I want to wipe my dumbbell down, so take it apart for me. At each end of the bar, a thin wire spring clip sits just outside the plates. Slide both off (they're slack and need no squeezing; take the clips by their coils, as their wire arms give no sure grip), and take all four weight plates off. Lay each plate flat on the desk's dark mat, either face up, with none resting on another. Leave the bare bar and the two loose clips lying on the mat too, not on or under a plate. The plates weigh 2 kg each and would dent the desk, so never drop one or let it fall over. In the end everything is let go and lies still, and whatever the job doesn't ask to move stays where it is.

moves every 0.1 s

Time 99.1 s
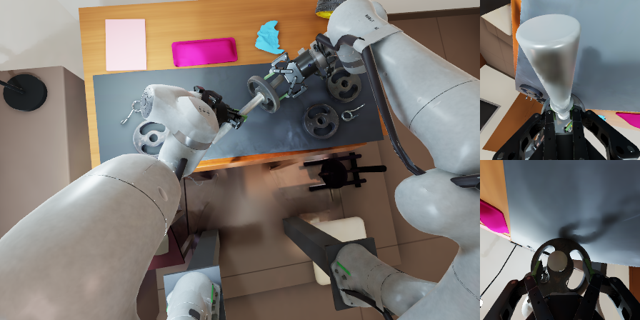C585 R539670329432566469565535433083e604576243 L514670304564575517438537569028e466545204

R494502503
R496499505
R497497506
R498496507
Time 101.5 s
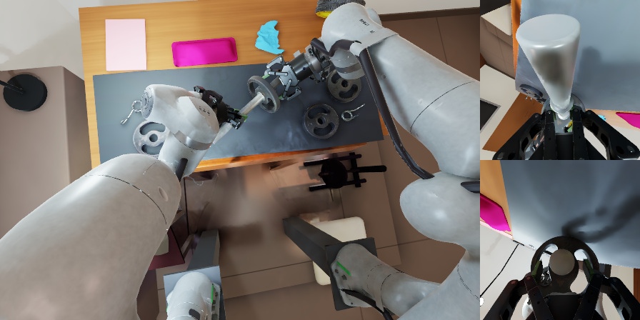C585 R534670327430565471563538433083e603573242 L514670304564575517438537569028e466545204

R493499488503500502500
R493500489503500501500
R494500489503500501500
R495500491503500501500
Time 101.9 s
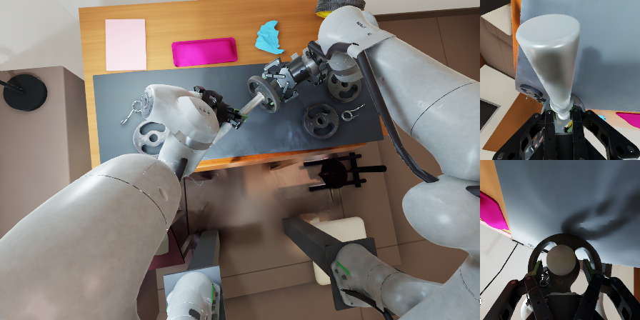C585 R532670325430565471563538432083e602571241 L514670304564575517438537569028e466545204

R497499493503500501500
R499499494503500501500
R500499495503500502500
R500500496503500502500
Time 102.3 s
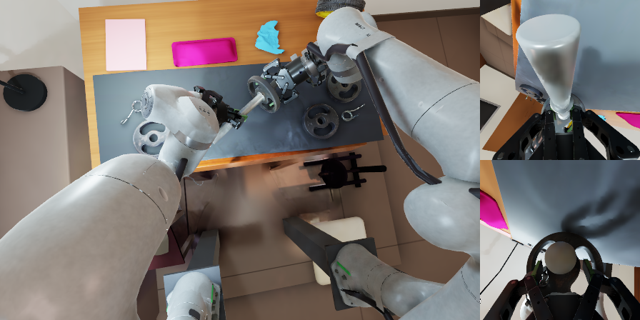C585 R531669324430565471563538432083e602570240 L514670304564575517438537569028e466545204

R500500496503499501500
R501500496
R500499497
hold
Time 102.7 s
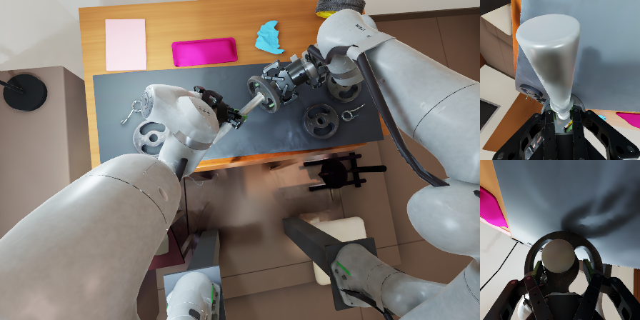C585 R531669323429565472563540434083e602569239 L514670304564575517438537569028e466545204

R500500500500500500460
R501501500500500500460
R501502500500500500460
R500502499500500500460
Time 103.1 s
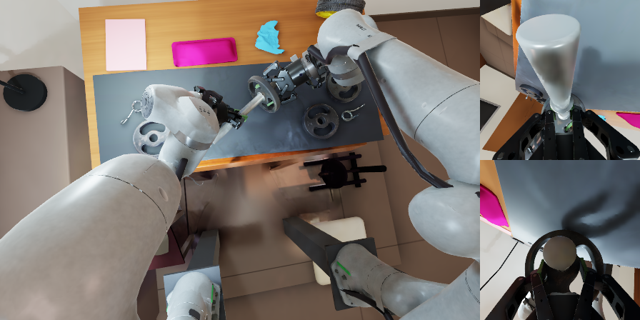C585 R531669323429565473563541434068e601568239 L514670304564575517438537569028e466545204

R500502499500500499460
R500502499500500499460
R500502499
R500502500
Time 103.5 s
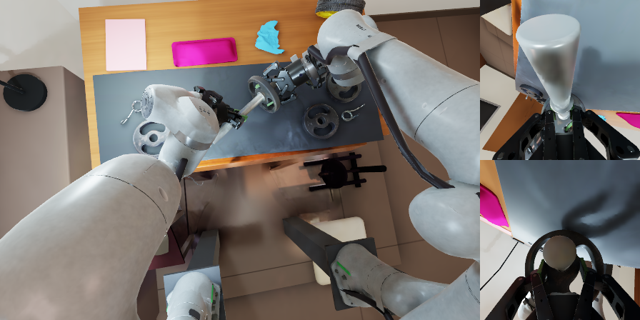C585 R530669323429565473563541434068e601568239 L514670304564575517438537569028e466545204

R500502500
R500502500
R500502500
R501502500
R501502500
R501502500
R501502500
R501502500
R501502500
R501502500
R501502500
R501502500
R501502500
R501502500
R501502500
R501502500
R501502500
R501502500
R501502500
R500502500
R496488504502501501490 L498500498
R492474509504501503490 L497500497
R491471510505502503490 L496500496
R492460515505502505490 L495500495
R492448521506502508490 L492500493
R497448526506502508490 L492500493
R502448530507502509490 L491500492
R506448534507502509490 L491500492
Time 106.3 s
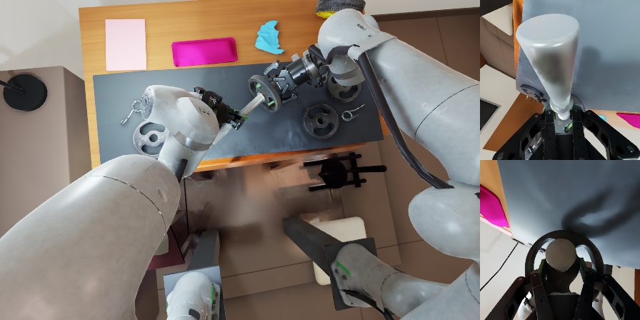C585 R532669324429566474563541434068e601568239 L514670303564575516438538569028e465545204

R508448537507502510490 L490500492
R508448537507501511490 L490500493
R506448536507501511490 L489499493
R505448535507500511490 L489499494
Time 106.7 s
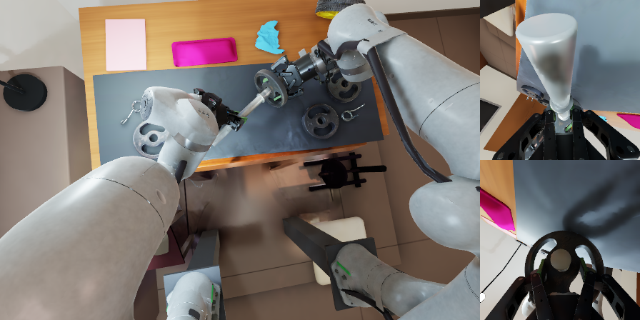C585 R538669329428566477561543434068e604569240 L514670302564575516438538569028e465544204

R505448535507500511490 L489499494
R505448535507499511490 L489499494
R506448535507499511490 L489499494
R506448536507499511490 L489499494
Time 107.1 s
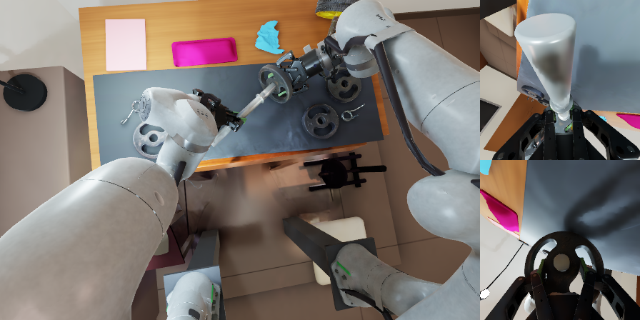C585 R542669333427564478560545434068e606572242 L513670302564575516438538569028e465544203

R507448536508499511490 L489500494
R508448536508499511490 L489500494
R509448536508500511490 L489500494
R513448540508500511490 L489500494
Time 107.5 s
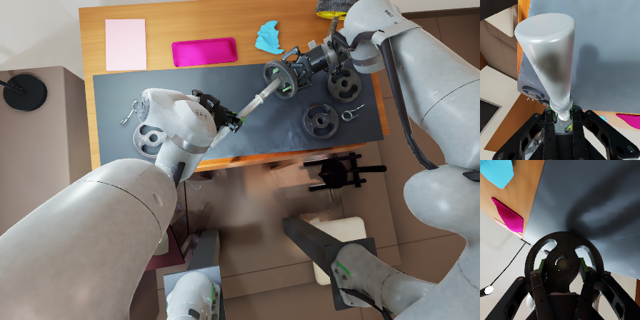C585 R546668338426563479559548435068e609577244 L512670301564575516439538569028e465544203

R517447544508499511490 L489499494
R517444543510500507490 L489499495
R516441540511501503490 L489498495
R512437533513503495490 L489498497
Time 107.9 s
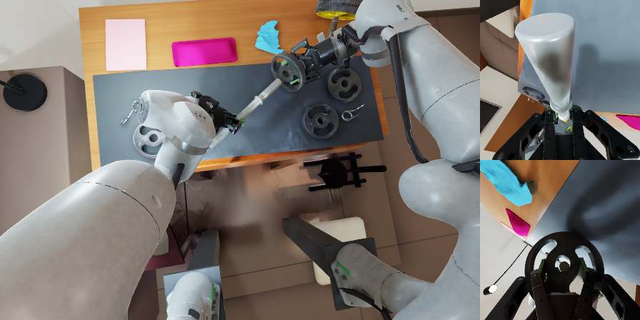C585 R554669346427566483559550437068e611581246 L512670300564575515439538569028e465543202

R508432527515505489490 L489497499
R498431520513504493490 L490497499
R496428512513506490490 L488498501
R491430504508504496490 L488498501
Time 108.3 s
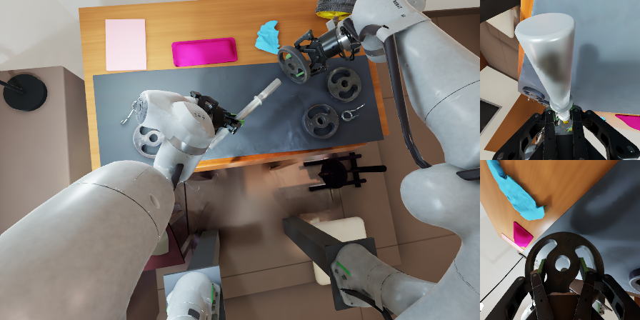C585 R559667352438578493566547441068e608576244 L511670300564575516439538569028e464543202

R495430502509506493490 L486498503
R499436501511507490490 L483498505501500500490
R504441503514509485490 L481498507502500501490
R506446502516509483490 L478499510503500502490
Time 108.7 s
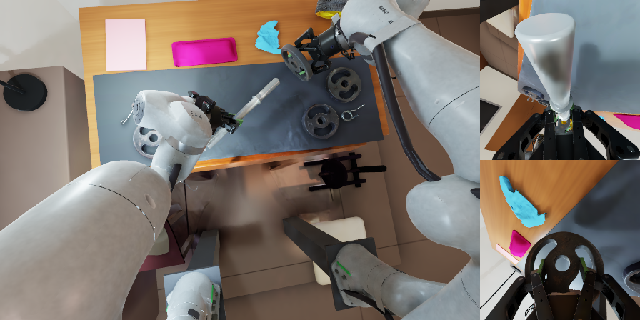C585 R562666353453588503571540441068e602567239 L510670300564575516439537570028e464543202

R506448500516509483490 L477500513504499504490
R506451500516509483490 L475503514506499506490
R507453501517509483490 L474506516507499507490
R509455504517509482490 L473509516508498509490
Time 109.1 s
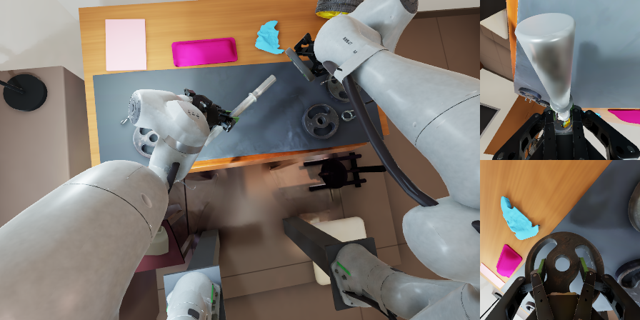C585 R567668353477596518575529440068e593561232 L506670303561577520437532571028e463543202

R509456506518508482490 L473512515508498509490
R509457508518508482490e480475470 L474515514509498510490
R508458510519507482490e478481471 L477518513509498510490
R506459512519507481490 L480520511509497510490
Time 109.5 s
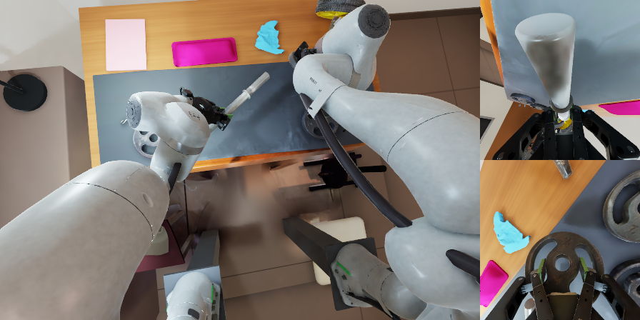C585 R572670351502596530576518437068e583560226 L500672306554580527435520573028e463543203

R505462515519506480490 L484521510509497509490
R502473517520506479490 L487522509509497509490
R499485520520506478490 L488522507508497509490
R497493521520505477490 L489521506507497508490
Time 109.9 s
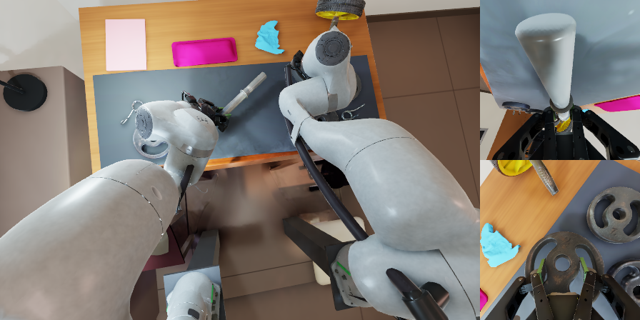C585 R576674349527588538573507432068e571566220 L499676308548581534433508574028e464545204

R496497522520504476490 L489521504506498507490
R494493523517502481490 L490519504505498506490
R492488524514500487490 L489518504503498504490
R500500500500500500490 L500500500500500500490
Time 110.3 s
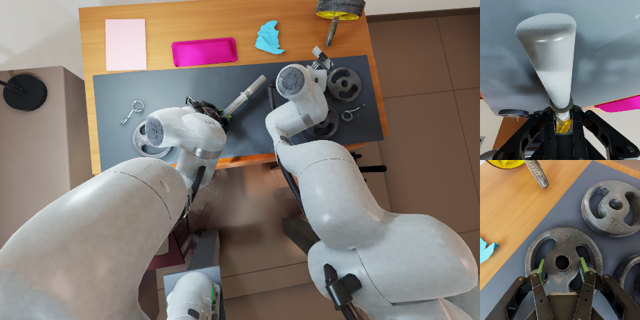C585 R576685346542580542571499430068e561579215 L499680308544582537433502574028e464547206

R500500500500500500490 L500500500500500500490
R500495501 L499498501
R500494500 L495499502
R500494500 L492500502
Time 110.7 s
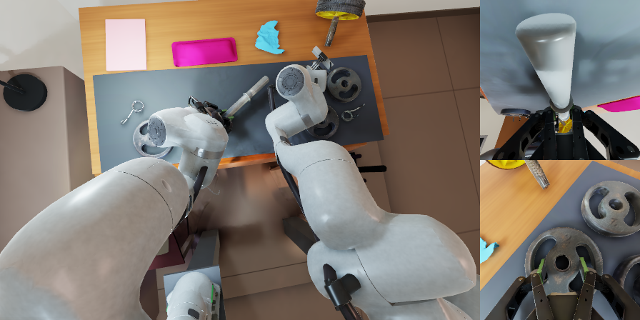C585 R577685346542580542571499430068e561579215 L501680308545581537434503575028e464547206

R500495500 L491500502
R500495500 L491500502
R500494500500500500515 L490503502501497502490
R500494500500500500515 L490506502502496502490
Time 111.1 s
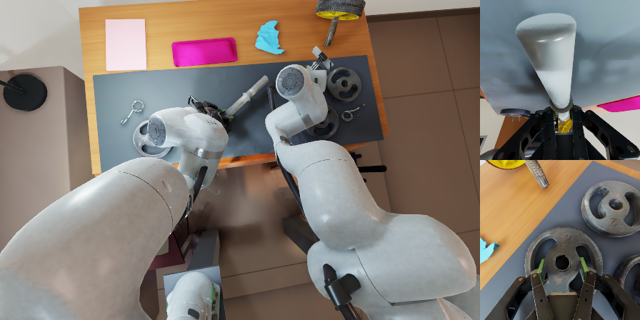C585 R577685346542580542571499430069e561579215 L501680308545581537433503574028e464547206

R500494500500500500515 L491509502502496502490
R500494500500500500512 L494512501503496502490
R497483498 L497513500502497502490
R496473496 L497514500
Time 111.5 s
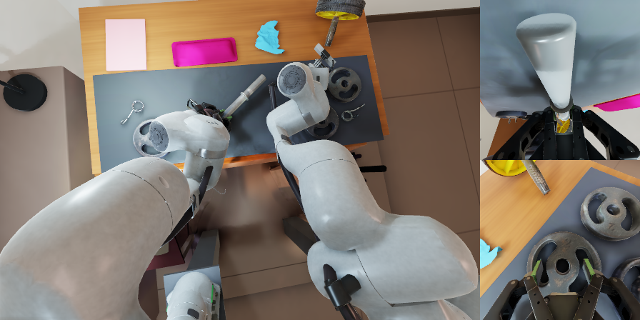C585 R578682347543579543571500430083e561578215 L500681308542581540431500572028e463548207

R495461495 L497513501
R496454494 L496511502
R500452488497499502500 L496509504
R505453482496499502500 L496507504
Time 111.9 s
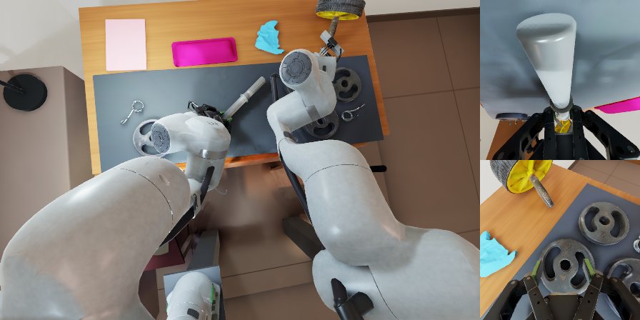C585 R577669348544578544570500429083e561572212 L500682307542581540431500572028e463549207

R505467480496499502500 L497506505
R507470475496498502500 L497506505
R508472472497498501500 L497506505
R509472472497498501500 L498506505
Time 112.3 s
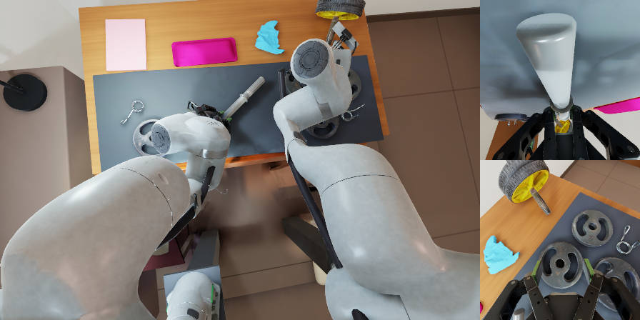C585 R580658344544579543570500428083e563564207 L499683307541581541430499572028e463549208

R506480476497498501500 L499505504
R504483478497497501500 L500503503
R503486480497497501500 L500501502
R503486482498497501500
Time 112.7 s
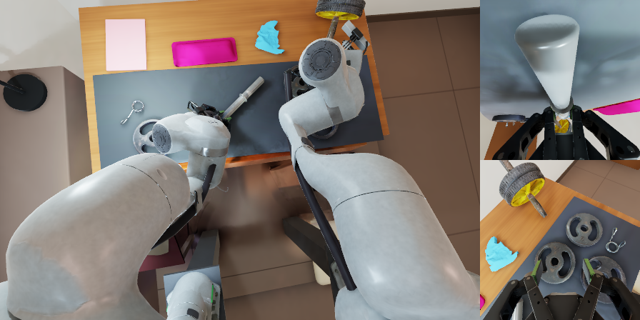C585 R582652340544579542569500428083e563558203 L499684308541581541430499571028e462550209

R502487484498497501500
R501488486498497502500
R500490488498497502500
R500490489498497502500
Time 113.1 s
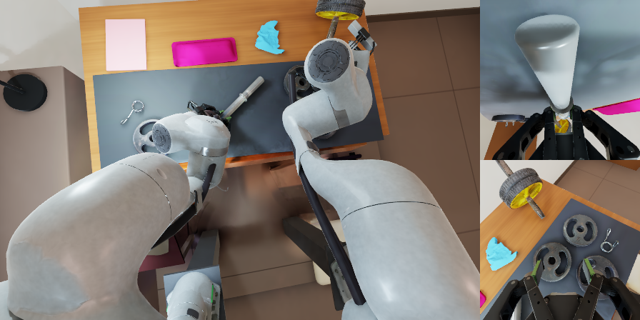C585 R583649337544579542569500428083e564556200 L499684308541581541430499571028e462551209

R500491489498497501500
R499491489498497501500
R498493490498497501500e511483495
R497495492498497502500e511485496
